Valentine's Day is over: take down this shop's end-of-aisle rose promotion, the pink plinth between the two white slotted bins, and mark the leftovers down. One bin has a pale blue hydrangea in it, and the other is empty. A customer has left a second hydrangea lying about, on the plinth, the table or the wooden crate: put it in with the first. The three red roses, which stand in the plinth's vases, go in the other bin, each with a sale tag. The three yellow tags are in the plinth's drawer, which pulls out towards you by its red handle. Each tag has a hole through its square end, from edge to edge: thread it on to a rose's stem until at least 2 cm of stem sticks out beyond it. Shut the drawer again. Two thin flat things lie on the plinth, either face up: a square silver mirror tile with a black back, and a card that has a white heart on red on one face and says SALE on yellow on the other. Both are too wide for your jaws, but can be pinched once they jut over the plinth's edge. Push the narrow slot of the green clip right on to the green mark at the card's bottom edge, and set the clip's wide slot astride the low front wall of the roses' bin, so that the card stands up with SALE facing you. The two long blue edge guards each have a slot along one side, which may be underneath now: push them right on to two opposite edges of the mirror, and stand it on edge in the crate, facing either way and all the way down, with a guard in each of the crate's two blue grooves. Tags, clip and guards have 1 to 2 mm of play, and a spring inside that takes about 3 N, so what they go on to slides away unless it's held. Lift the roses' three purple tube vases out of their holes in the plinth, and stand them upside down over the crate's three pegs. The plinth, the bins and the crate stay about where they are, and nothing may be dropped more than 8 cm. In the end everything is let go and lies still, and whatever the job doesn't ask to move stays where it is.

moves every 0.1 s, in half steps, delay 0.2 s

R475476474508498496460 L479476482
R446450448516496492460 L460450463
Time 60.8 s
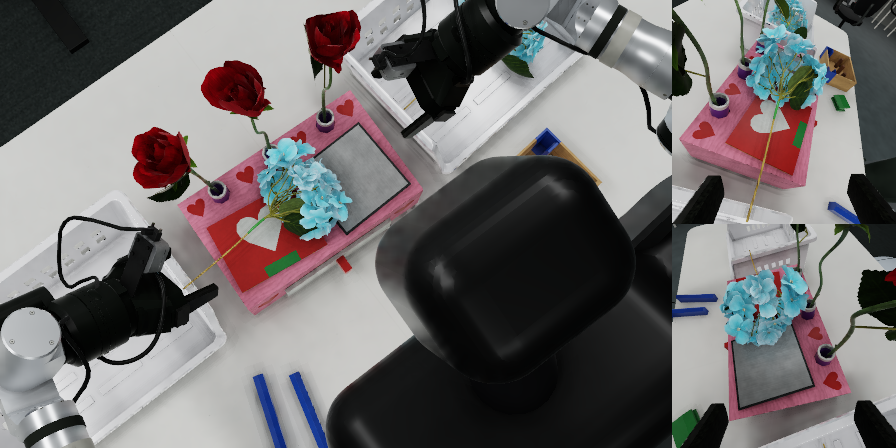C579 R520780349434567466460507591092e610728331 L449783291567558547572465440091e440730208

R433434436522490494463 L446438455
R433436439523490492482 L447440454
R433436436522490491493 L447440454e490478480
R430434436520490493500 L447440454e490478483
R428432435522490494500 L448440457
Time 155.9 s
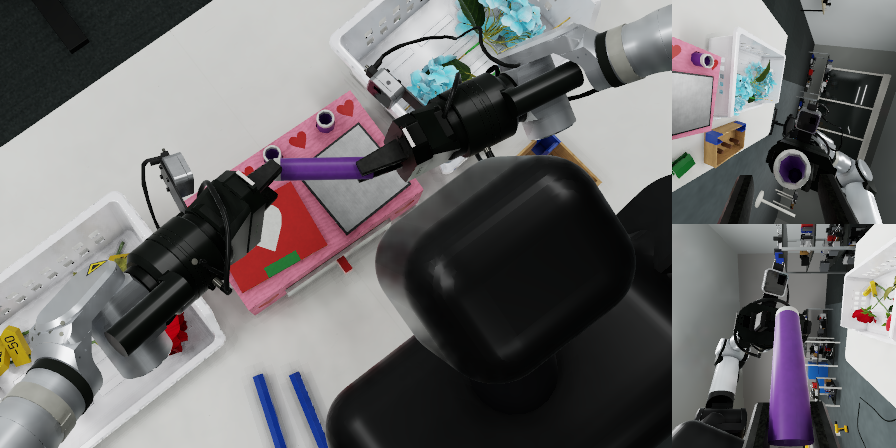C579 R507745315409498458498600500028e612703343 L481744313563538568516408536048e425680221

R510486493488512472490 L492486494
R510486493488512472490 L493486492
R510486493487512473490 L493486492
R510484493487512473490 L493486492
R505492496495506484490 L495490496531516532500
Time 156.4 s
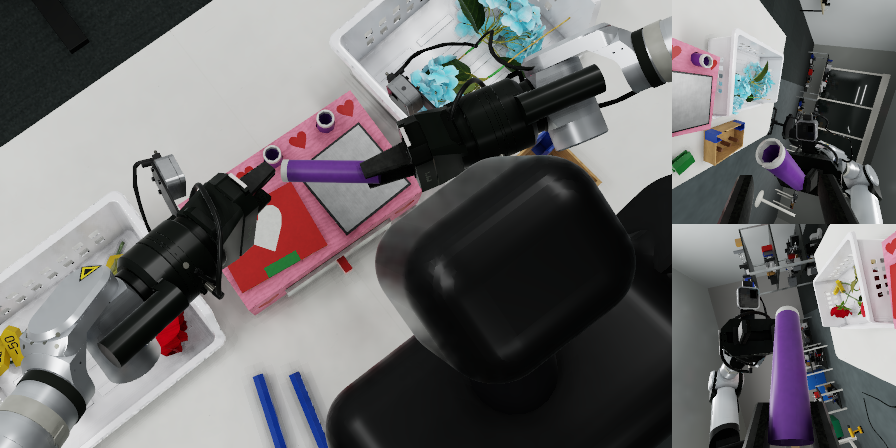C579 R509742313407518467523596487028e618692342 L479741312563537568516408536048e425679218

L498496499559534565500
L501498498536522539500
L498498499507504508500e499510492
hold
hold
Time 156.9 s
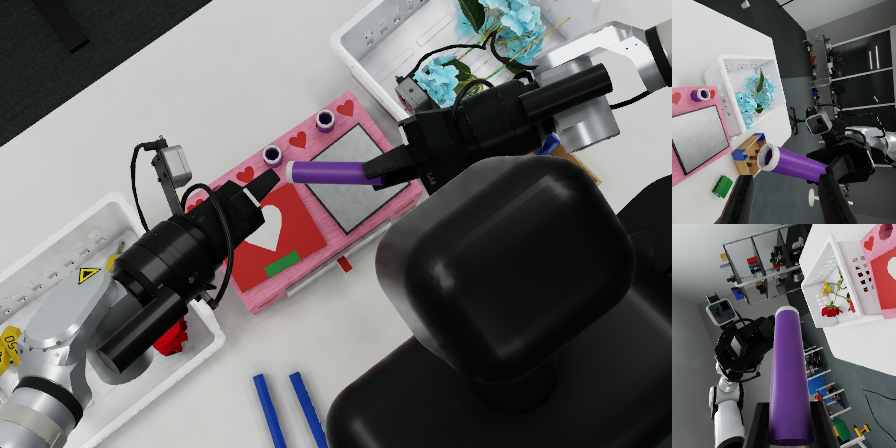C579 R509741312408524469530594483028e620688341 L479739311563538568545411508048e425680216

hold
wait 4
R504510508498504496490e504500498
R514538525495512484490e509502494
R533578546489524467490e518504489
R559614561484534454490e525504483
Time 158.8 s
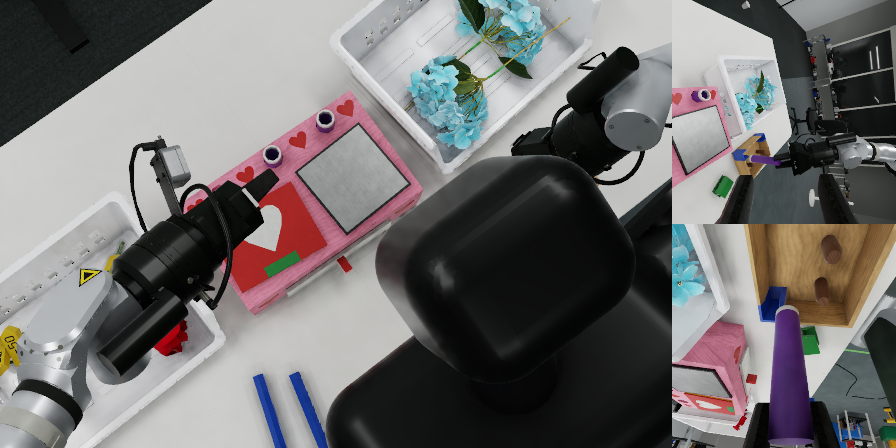C579 R572795318466590474569505427028e632686331 L478739311562538568545411508048e425680215

R506500495
R501500498
hold
hold
L499508504500500503500e499504504
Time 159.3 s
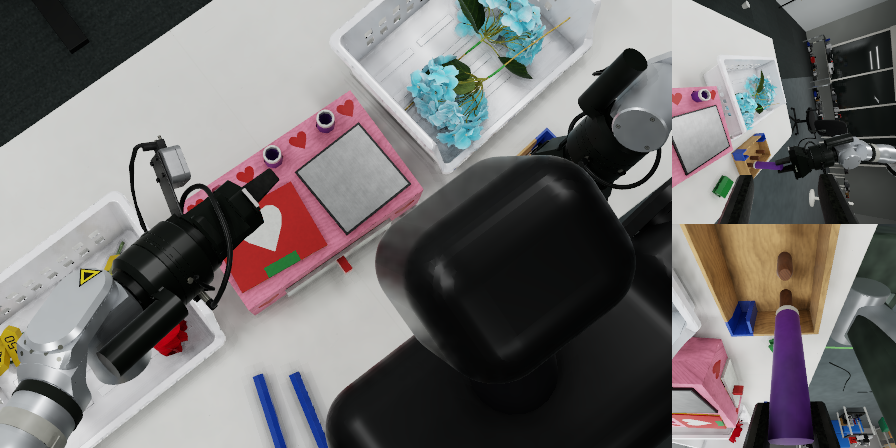C579 R575796316468591472567500426028e633685331 L478739311562538568545411508048e425681216

L494528515503500512500e498514516
L489554532505500524500e498526533
L485578544506498532500e500536547
L485598551509500541500e503546560
L487614552506502549500e509556566
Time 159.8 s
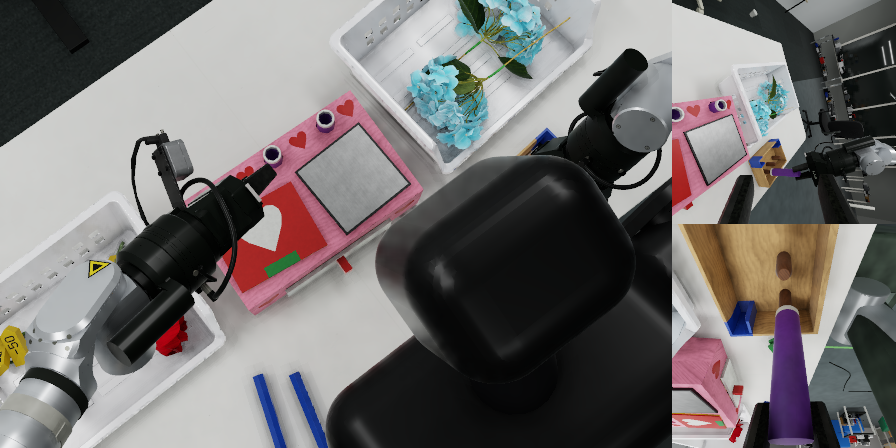C579 R575796316468591472567500426028e633685331 L475749317555545571560420504048e426686221

L492624548504504552500e516564569
L497624545504508555500e524568569
L502622538500512557500e530568567
L508616530499514556500e536568563
L512606524495512551500e540566557
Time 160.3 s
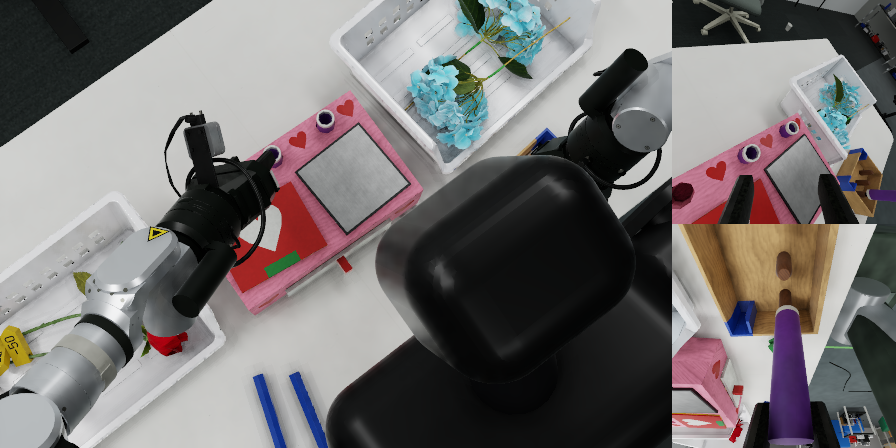C579 R575796316468591472567500426028e633685331 L471779329530563572592460496048e430700237

L518590516494514545500e540560547
L517572510496512536500e536548536
L515552506495508526500e528536526
L512532501495506516500e518522516
L507512500e508508506
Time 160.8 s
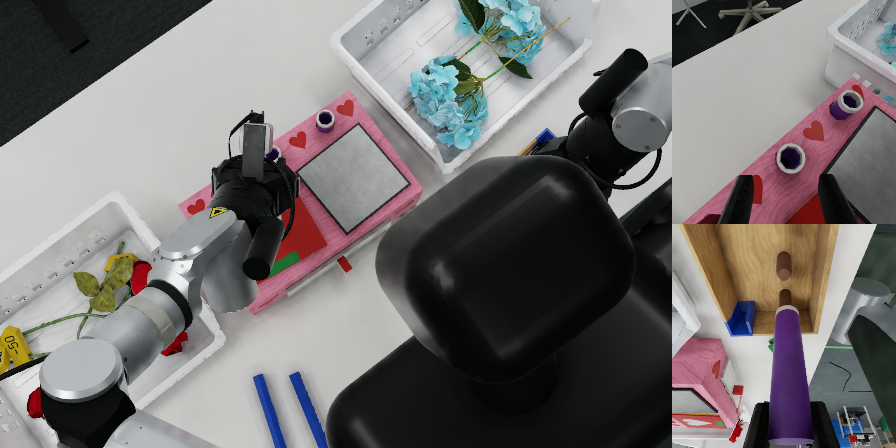C579 R575796316468591472567500426028e633685331 L473800334510573567599498487048e437713247

hold
hold
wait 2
R496502499 L501510506
R492504497 L502518514
R494512498 L507520515
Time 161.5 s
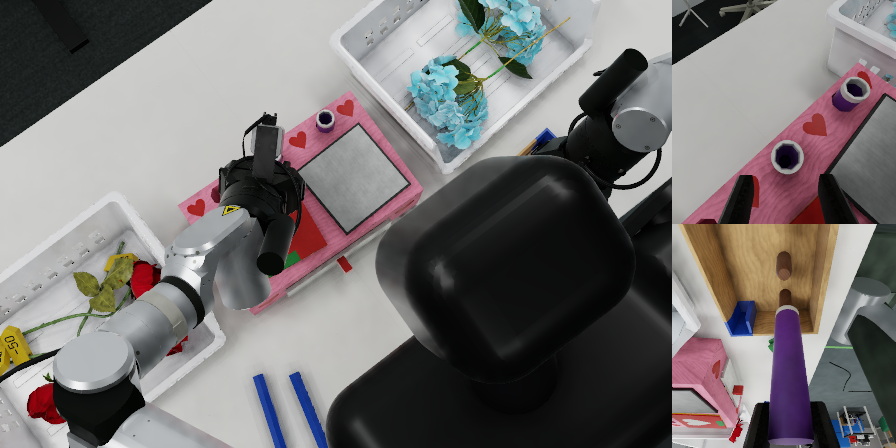C579 R575796316468590472567500426028e633686331 L474802334509574566599500486048e440716249

R497520498 L507522515
R498526499 L506524512
R498526499 L506524512
R500526500 L508522513
R501526498 L505522514
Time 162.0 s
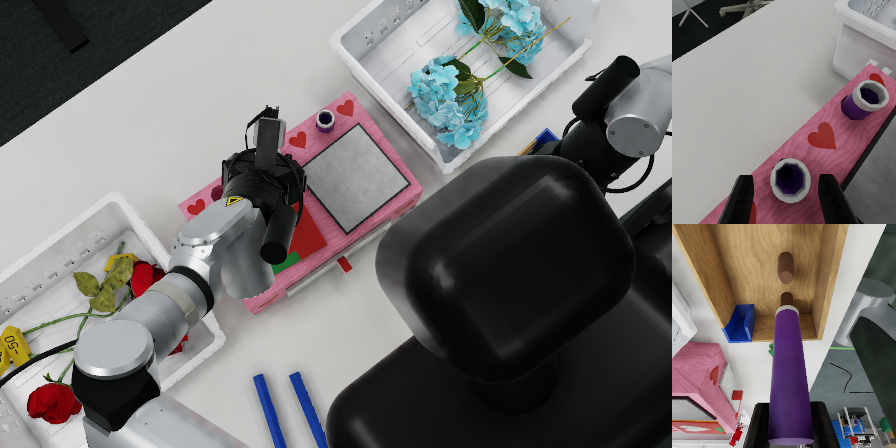C579 R574801316468591472567500426028e633691330 L475807338509574566599500486048e444719252

R500524497 L505516506
R498524499 L503508500
R498526499 L502502497
R498526499
R500514497500500500522 L501502498500502500460
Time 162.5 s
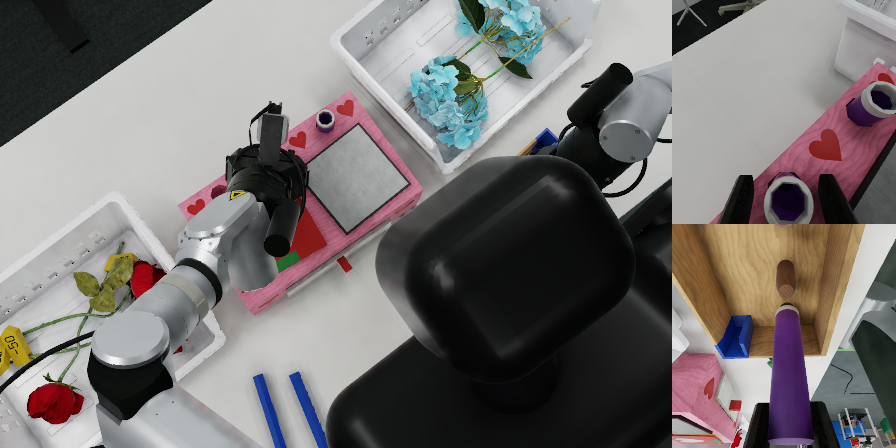C579 R574808316468591472567500426028e634697329 L475810340509574566599500486048e447721254

R500504500500500500522 L500502497500500500460
R500500500500500500517 L498502499500500500467
L498502499500500500473
L498502499500500500473
L498502499500500500473
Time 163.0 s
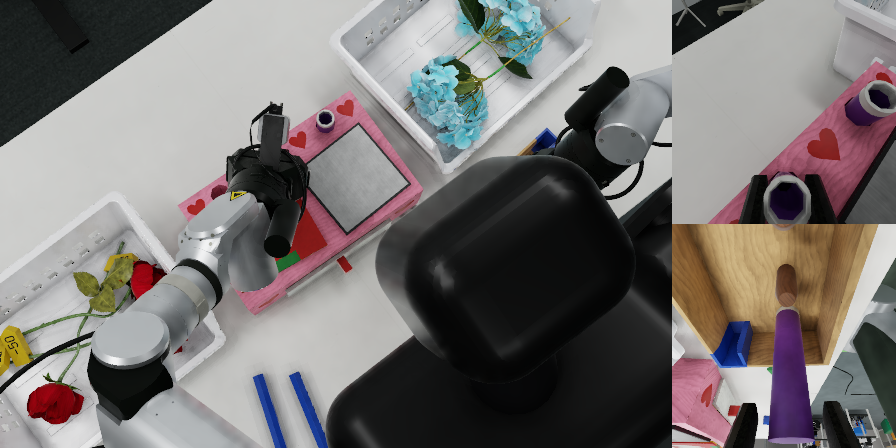C579 R574809316468590472567501426048e634698329 L475810340510574566599500486028e446720254

hold
R500460500 L498454499
R500420500 L498406499
R494420505505496506500 L501400506
R488438506509492514500 L502418507
R481458506512490524500 L502444504
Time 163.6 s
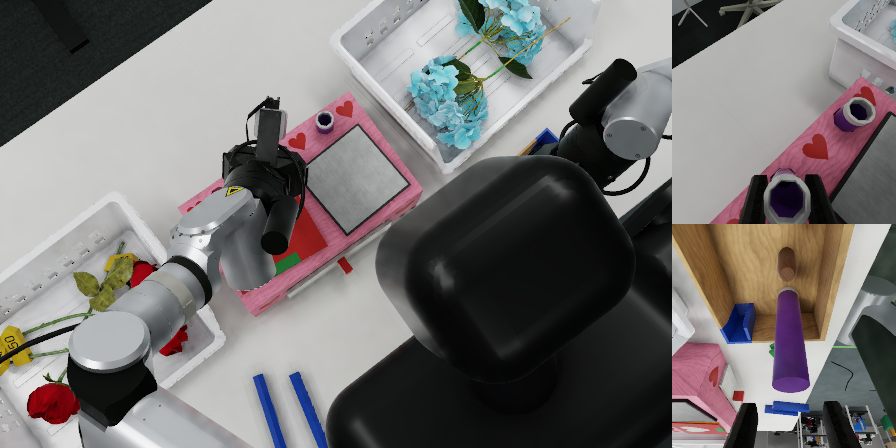C579 R572798316466590473567503426048e634690330 L475797340509575566599500486028e442712254

R478472506514490528500 L499458504
R476478505514490528500 L500466503
R473478503514490528500 L500466503
R472480502513492529500 L500468503
R474482498512494531500 L500468503
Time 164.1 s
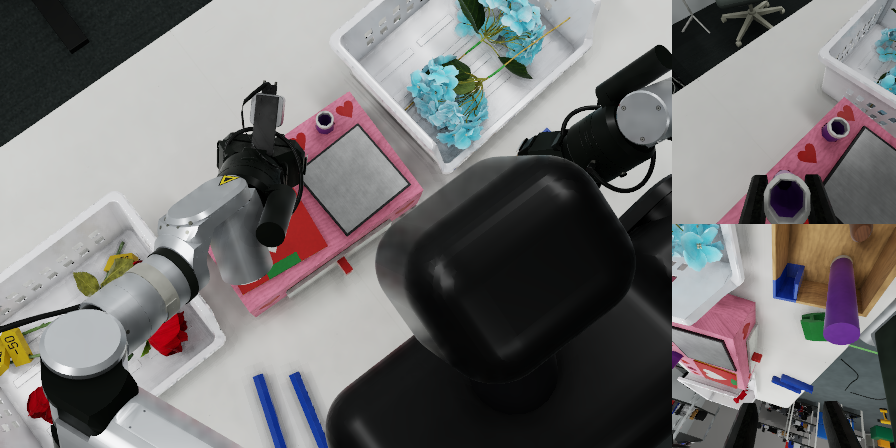C579 R564788319445581480571533438048e636684327 L475787340510574566599500486028e438703254

R477482498512494531500 L503468500501500496490
R474482501512494531500 L507468498499498492490
R472480504513492529500 L512470494497492480490
R470478508513492529500 L519470491495490469490
R470478508513492529500 L518470489494488464490
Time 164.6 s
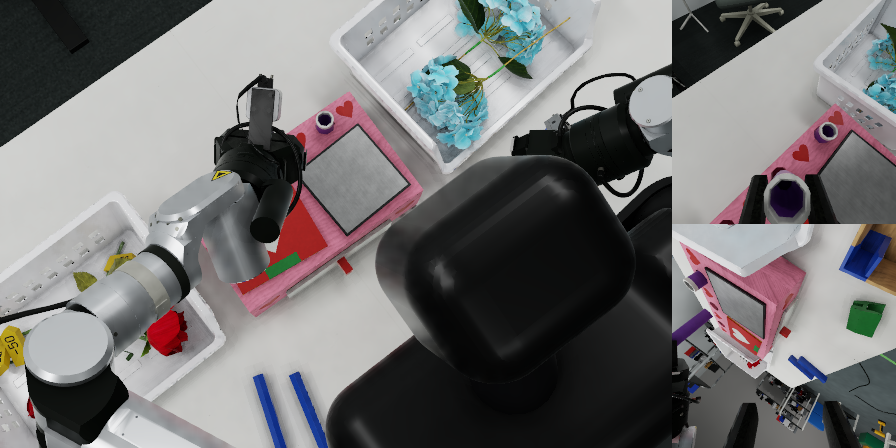C579 R556783319426565483564560451048e644695314 L476780338513575565599492489028e436698253

R468480509513492529500 L517468490494488464490
R466478510515492531500 L518468489495488466490
R466476510515492531500 L517470487495488466490
R467476508513492529500 L519472487493488465490
R467476511515492531500 L517472487493488465490
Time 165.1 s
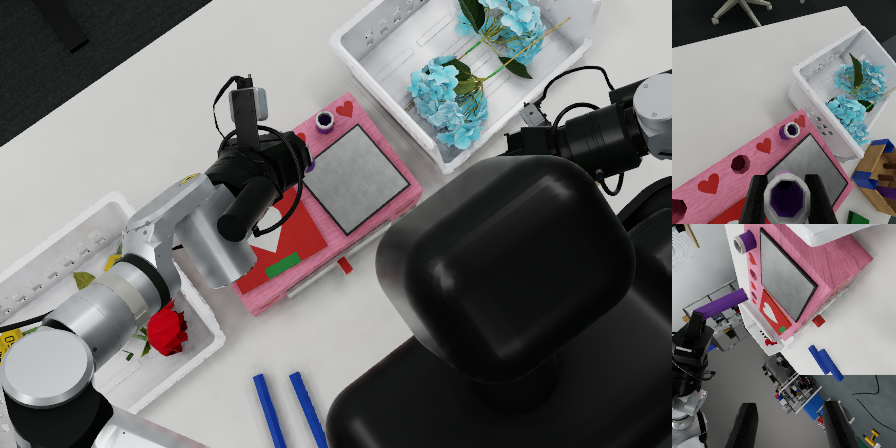C579 R549777320413546482549580466048e646709303 L482773335531571563591460501028e433693249

R467474511514492532500 L518472486493488465490
R466474510512492531500 L515472486493488465490
R466476510515492531500 L518472486495488466490e494482488
R466476510515490531500 L517472487495488466490e498478493
R466476510513490529500 L519472484493488465490
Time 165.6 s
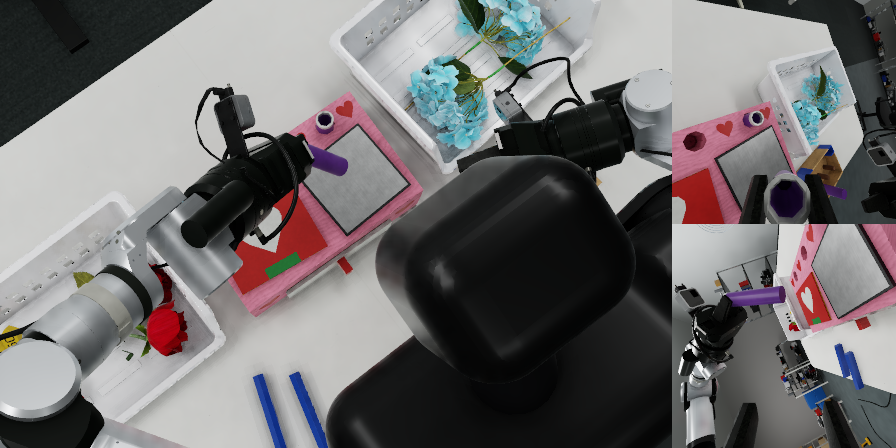C579 R541772321405524478528594482048e641723298 L486767331545563563573433515028e431688246

R466474510515490531500 L518472486494490468490
R467474508515490531500 L518472486493488465490e500484497
R467476508513490529500 L518474486493488465490
R468476506513490529500 L518474486493488465490
R466476505514490532500 L519472484493488465490
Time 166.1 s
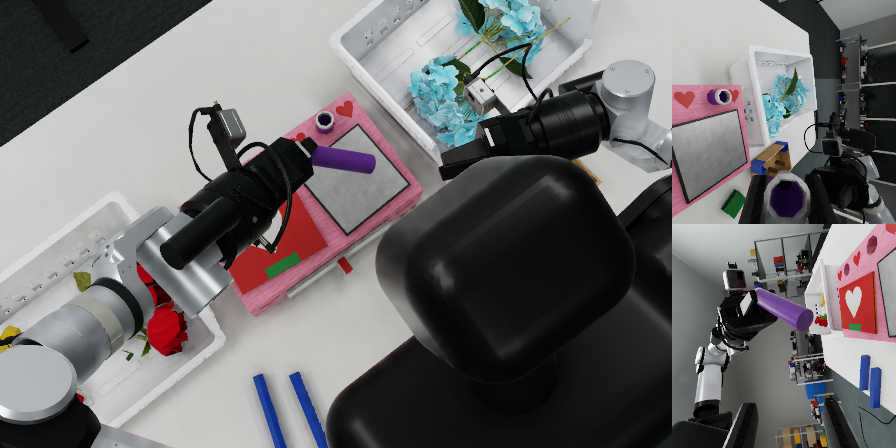C579 R533766322405502470503600496048e631735299 L491760327557551565545415528028e430686243

R466474505514490532500 L517474483493488465490e486526468
R465474507513490529500 L519474484493488465490e486536462
R478484506507494518500 L510484493497492480490
R492494504501498506500 L504494498500498493490
L502496501
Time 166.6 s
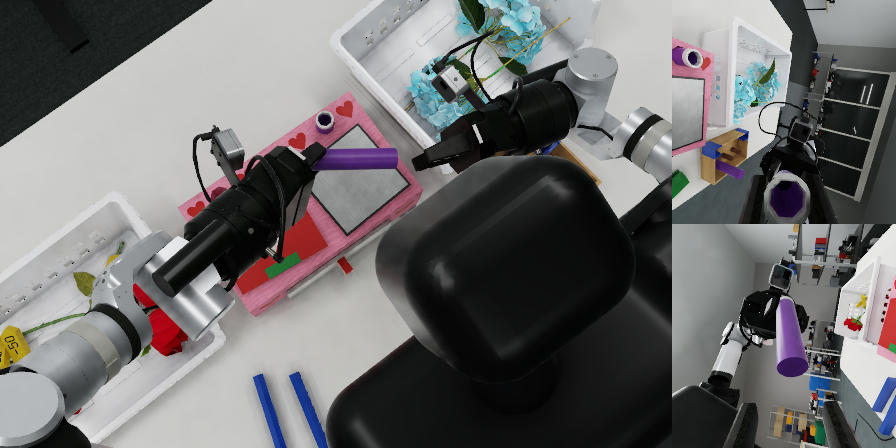C579 R526761323409483461479598507048e620742303 L495755323562538568517408536028e428689238

hold
hold
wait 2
R488496499
R480494497
R475494497
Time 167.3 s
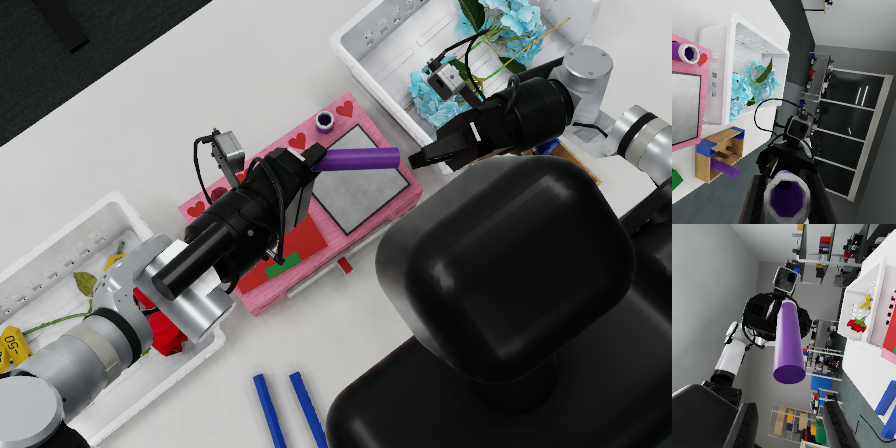C579 R526761324409483461479598506048e619743304 L495755323562538569516408536028e428690238

R475496497
R472496497 Le497514488
R472494497 Le497516488
R475494497 L496502499
R475494497
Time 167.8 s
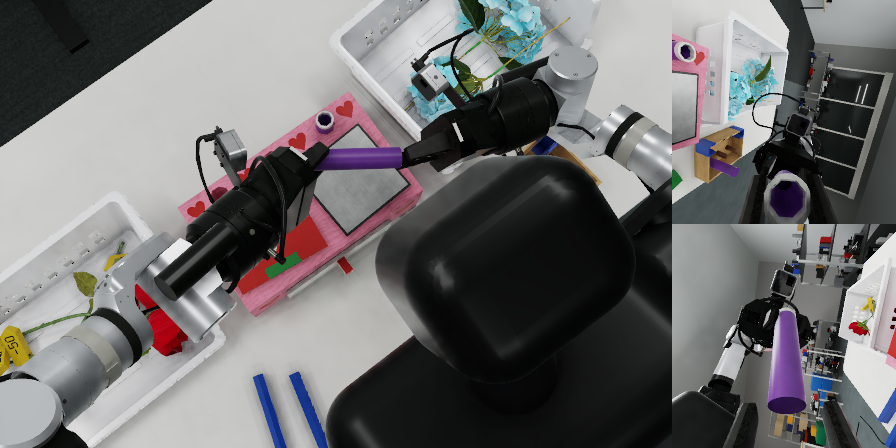C579 R519759323409483461479598506048e616744305 L495754323563537568516408535028e428691237

R475494497
R472494497
R484498498501500498460
R494498498501500498460
R500500500500500500467
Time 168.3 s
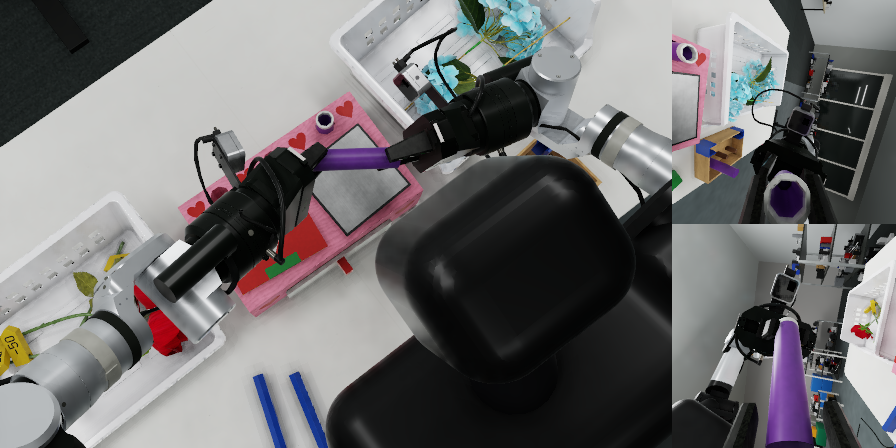C579 R514758322409483461479598507034e614745306 L495754323563537569516408535028e428691236

R500502500500500500473
R500502500500500500473
R500500500500500500473
L500500500500500500521
L500500500500500500521
L500500500500500500517
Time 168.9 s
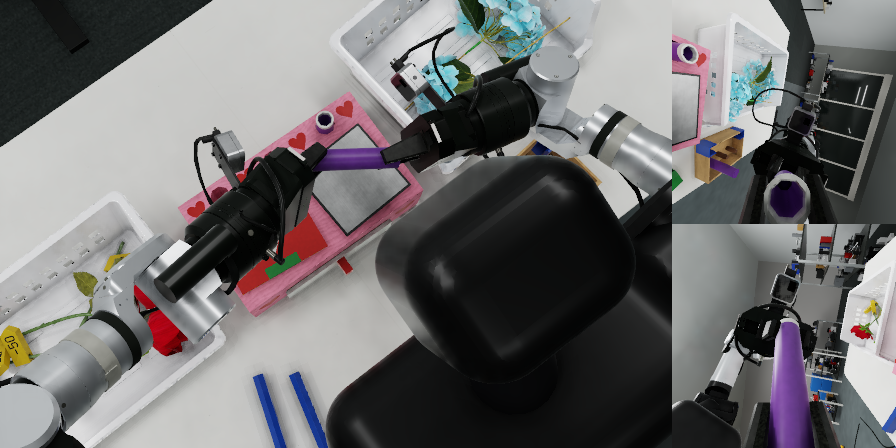C579 R514758322409483461479598507028e614745306 L495754323563537569516408535031e428691236

hold
hold
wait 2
R503458502 L487460491
R505416504500502497490 L474422478
R514432508495506484490 L476432485
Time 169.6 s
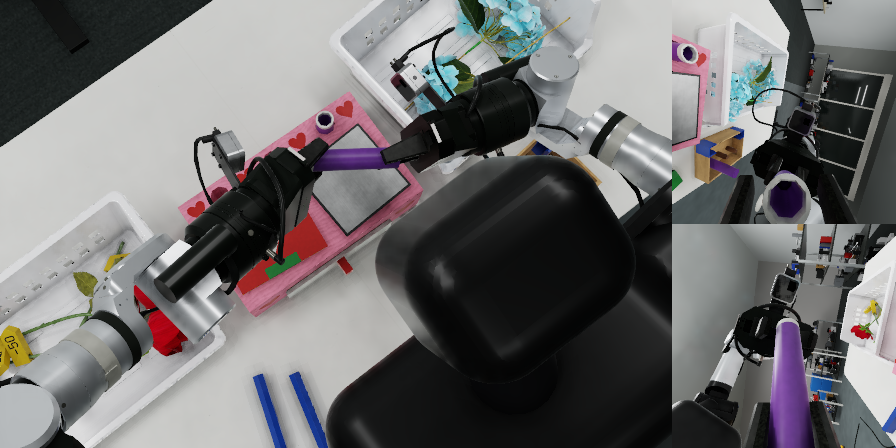C579 R514755322409483461480598506028e616743306 L494752322563538568515408537047e428689235

R522468511488512472490 L486464492e496476475
R527484515488514466490 L492480494e495492479
R527486515488512466490 L491480496
R528486516488512466490 L492480494
R527486515488512466490 L493478492
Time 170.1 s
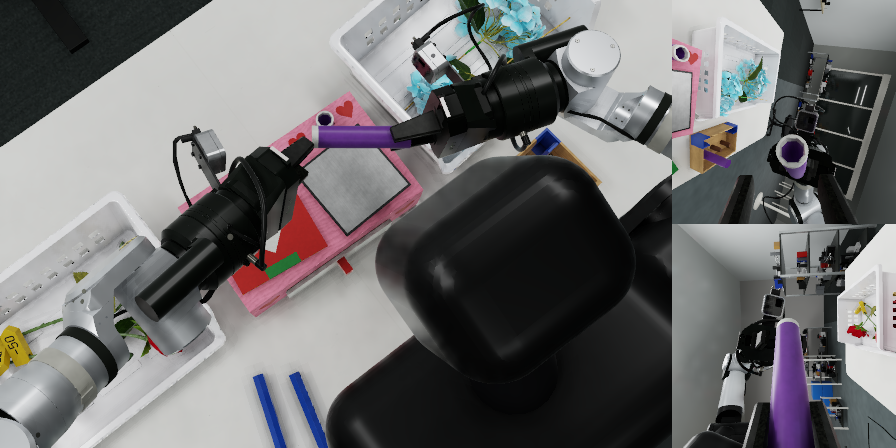C579 R518744326404501472502600496028e630731308 L490741320562537569516408536047e426680229

R528486513490512466490 L495478494
R527486515490512466490 L494480495
R528486513489512465490 L494480495e499494482
R528486513488512466490 L492480494e498496479
R526488512486512465490 L492480494
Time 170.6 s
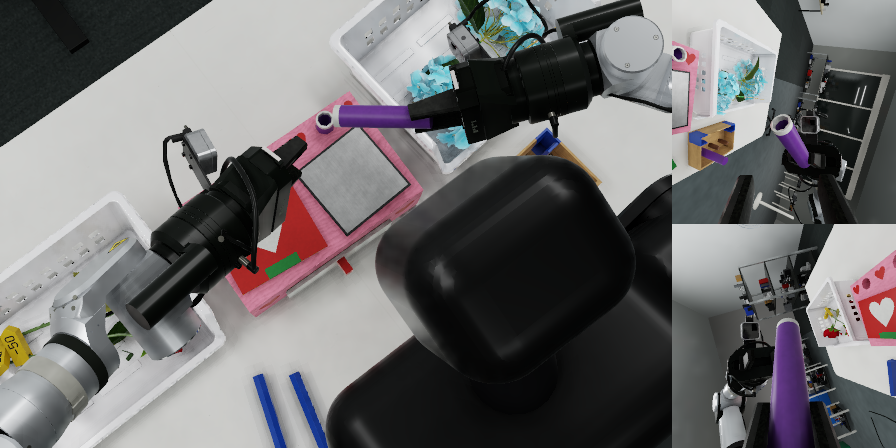C579 R524739331405527483530594481028e640707315 L489736318563538568516408536047e427676227

R526488512486512465490 L494480495
R527488510487510463490 L495480494
R527492510486512465490 L493480492
R518502503494506478490 L496486495
R508508496499500492490 L498494499e499504492
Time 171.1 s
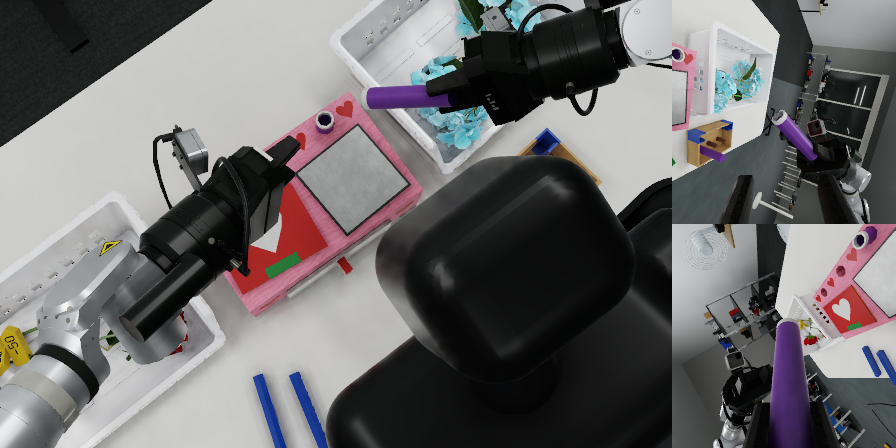C579 R530733336415552489552578464028e641683320 L487731317562537569516408536047e427673223

R502504497 Le498508496
hold
hold
hold
R503504500e501502498
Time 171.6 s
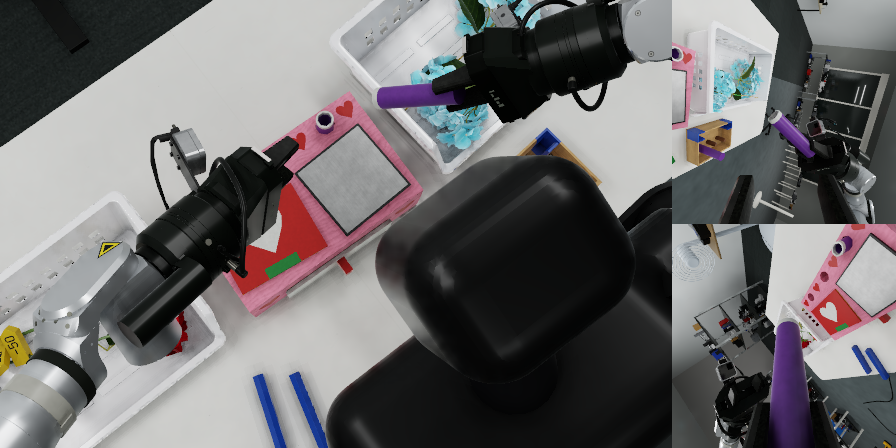C579 R531734336417555489555575464028e641678320 L487731317563537569516408535047e427673222

R514520501496502495490e504508495
R532540504492506487490e510516490
R547560507490508480490e513524485
R562576506488510476490e514530481
R572590503484512471490e517536477
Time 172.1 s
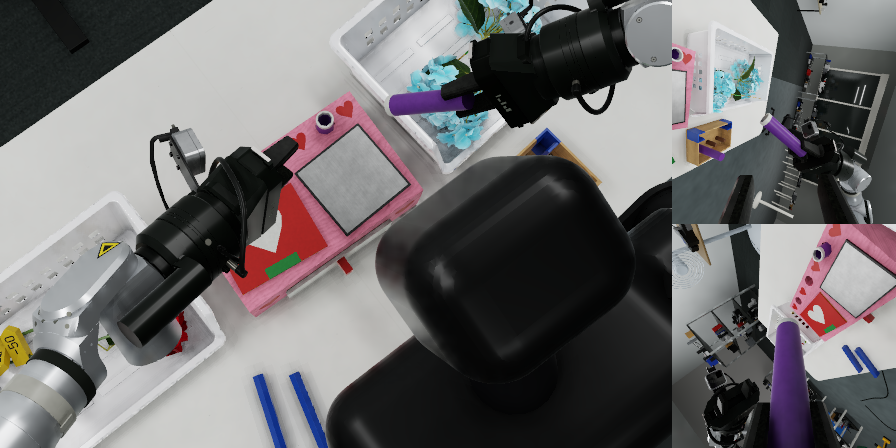C579 R537743336423562488561568459028e642681318 L487731317563537569516408535047e427673222

R584602497482516467490e515542476
R588608492482518464490e515546473
R592612483480518460490e512550474
R591608477481518461490e508550476
R587600472483518463490e506548475
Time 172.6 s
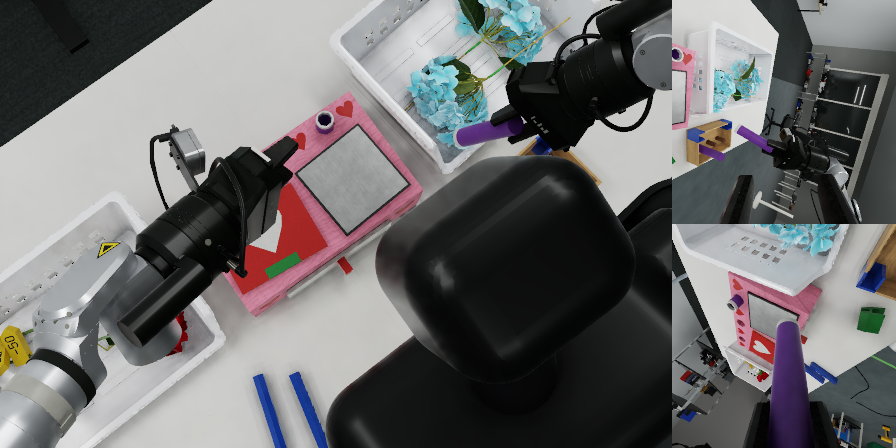C579 R560770334446583485572536441028e646691313 L486731317563537569516408535047e427673222

R582592469486518462490e504546478
R570578469488516466490e501542481
R556564471490512473490e499536484
R538546478494508481490e498528489
R519526487495504489490e499516494
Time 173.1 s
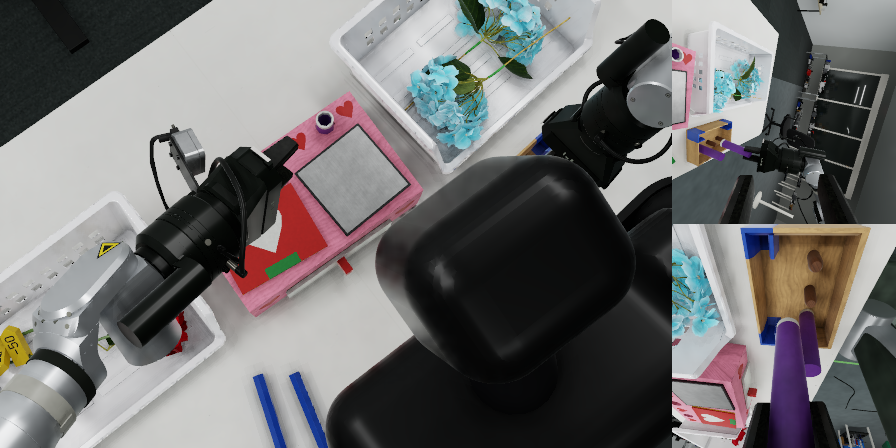C579 R582793326473594480569504427028e647701308 L486731317563537569516408535047e427673222

R506510495e498508499
hold
hold
hold
hold
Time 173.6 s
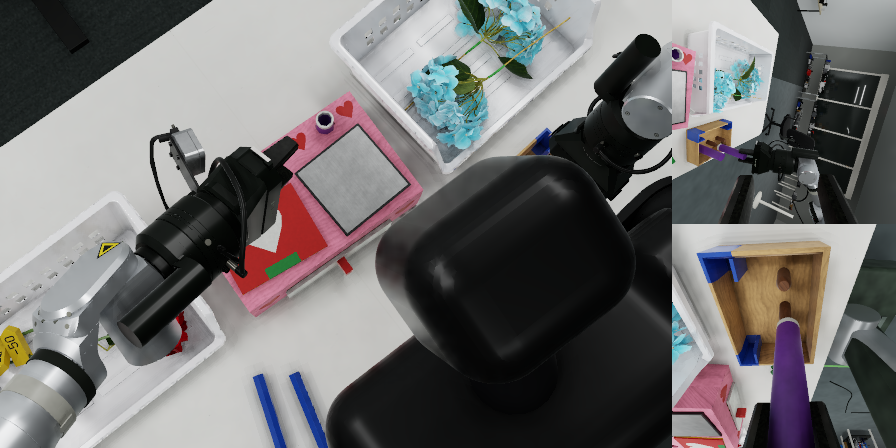C579 R584796325477595479567500426028e646704307 L486731317563537569516408535047e427673223

L500504503500500503500e499500504
L497516510503502510500e501504513
L496532519504504518500e499512524
L493548527507506525500e501518536
L494560535509508532500e502526544
L492572541510508537500e504534552
L496580546512512541500e509540559
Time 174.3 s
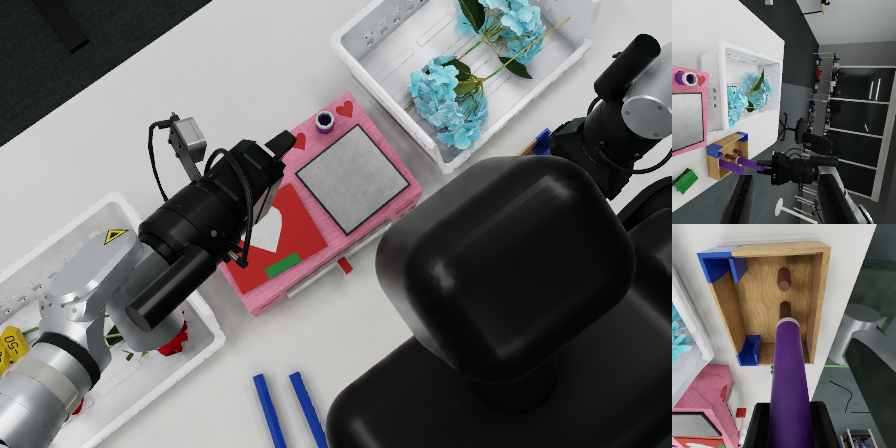C579 R584796325477595479567500426028e646704307 L484740322557545569535411529047e427677229

L499588549512512544500e514548562
L503592550513516547500e518554563
L509596546510518547500e524558565
L513596547511518550500e529564561
L521596543510518547500e534570555
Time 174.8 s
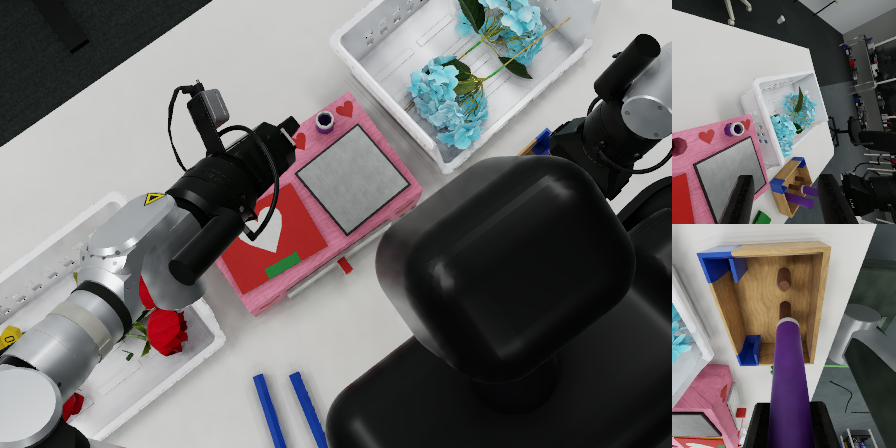C579 R584796325477595479567500426028e646704307 L482762335543558569573432511047e431689243

L527594537508520543500e539572551
L529590531507520545500e543570546
L530584527505518541500e546566541
L535576520503520537500e548562535
L535570516501516536500e549558528
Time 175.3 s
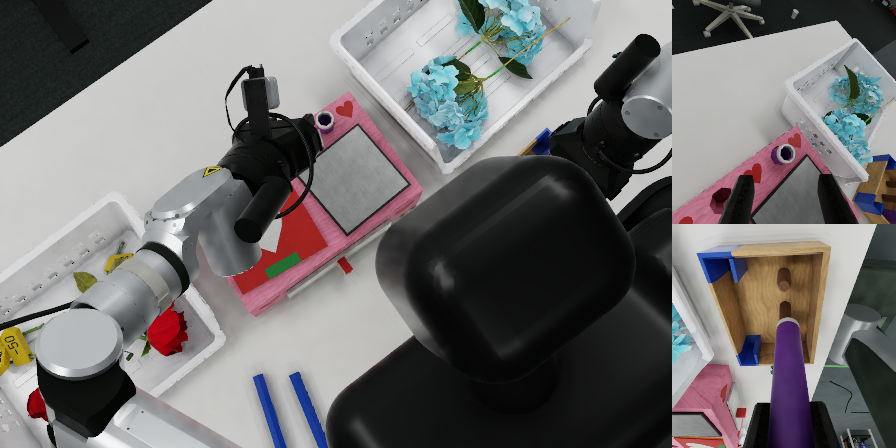C579 R584796325477595479567500426028e646704307 L486785345527568568595470492048e440705256

L535560510500514530500e545552523
L534550505499514524500e540542517
L526540502499510519500e535534513
L524530501498508513500e526524509
L516518499498504509500e518514506
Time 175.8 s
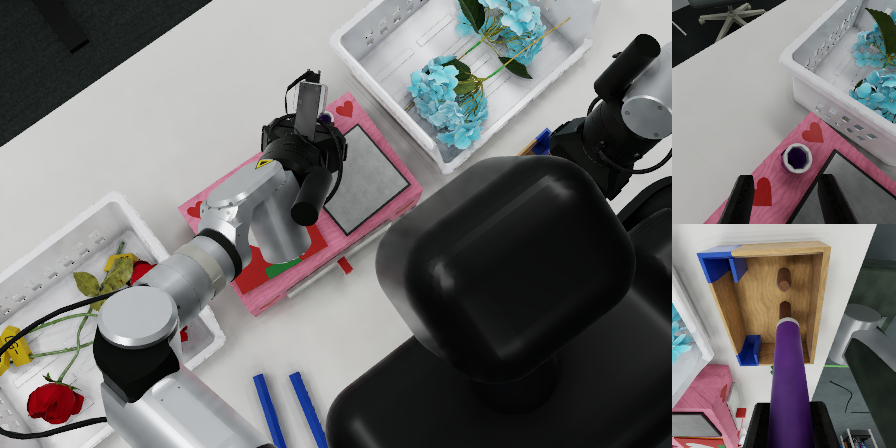C579 R584796325477595479567500426028e646704307 L492800348516573566598497479048e450717261

L508506499e508506503
L504502501
L504500501
L506500499
L506500499
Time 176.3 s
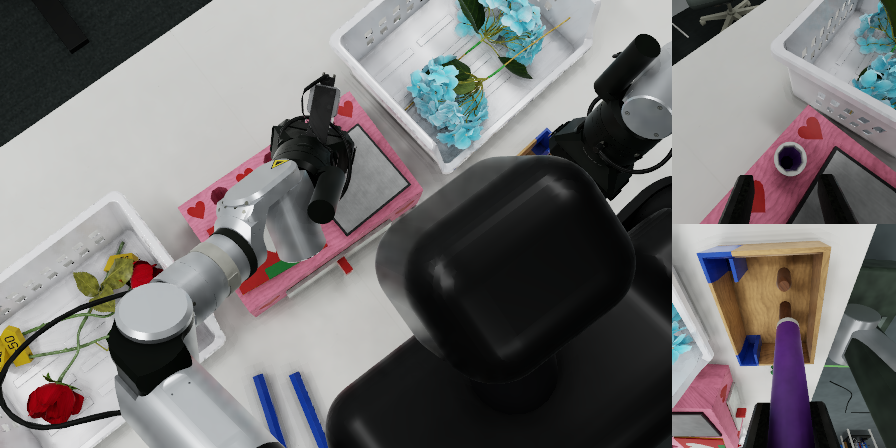C579 R584796325477595479567500426028e646704307 L493802348514574565598501478048e453719262

L506500499
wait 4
R497504500502500501490 L501508506
R496508502 L503516512
R496516502 L503522512
R498522503 L503524512
